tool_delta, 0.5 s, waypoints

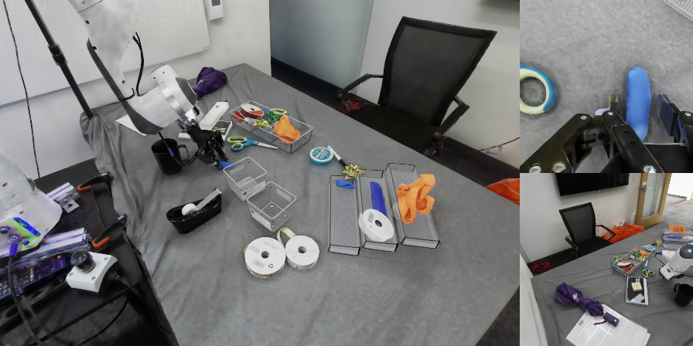R -165 606 726, 42 90 -13, -32 1 -95, 42. Camera 624, -4 68 74, 100 5 0

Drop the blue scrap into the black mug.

R500500500500500500458
